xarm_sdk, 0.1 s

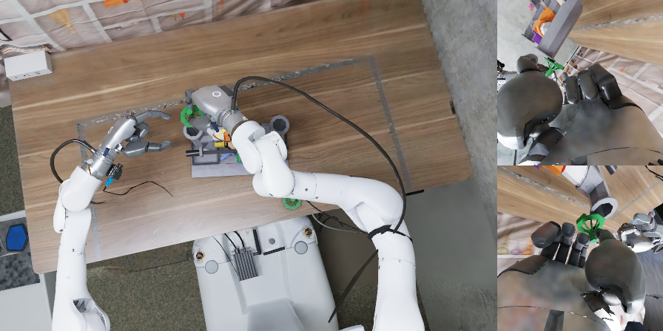R 624 102 337, 7 45 -89, -98 17 1, 13, tips -44 -148 236, -43 -169 235, -11 -127 172, 11 -127 167, 23 -134 139. L 597 177 304, -12 -88 -46, 99 -14 0, 59, tips -80 131 220, -80 203 222, -32 148 127, -13 151 125, 2 166 111. Camera 290 20 1384, 16 -3 -99, -21 -98 0
right.set_servo_cartesian([624.2, 102.4, 337.0, 179.6, 27.1, -100.1])
right.set_gripper_position(114)
right.move_thumb(-43.6, -147.5, 235.6)
right.move_index(-42.9, -169.3, 234.9)
right.move_middle(-10.7, -127.2, 172.5)
right.move_ring(10.7, -126.6, 166.7)
right.move_little(22.8, -133.9, 139.4)
left.set_servo_cartesian([596.8, 177.0, 303.9, -179.9, 62.7, 82.1])
left.set_gripper_position(536)
left.move_thumb(-80.4, 130.6, 220.2)
left.move_index(-79.6, 203.4, 221.6)
left.move_middle(-32.0, 147.9, 127.4)
left.move_ring(-13.1, 150.7, 125.4)
left.move_little(1.9, 165.8, 111.3)

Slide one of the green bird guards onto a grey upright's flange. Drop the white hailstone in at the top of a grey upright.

right.set_servo_cartesian([622.3, 104.0, 331.4, 179.4, 26.5, -99.7])
right.set_gripper_position(0)
right.move_index(-42.9, -169.2, 234.9)
left.set_servo_cartesian([596.8, 176.9, 304.0, -179.9, 62.7, 82.1])
left.set_gripper_position(557)
left.move_thumb(-80.2, 131.0, 220.2)
left.move_index(-79.3, 202.7, 221.6)
left.move_ring(-13.1, 150.7, 125.3)
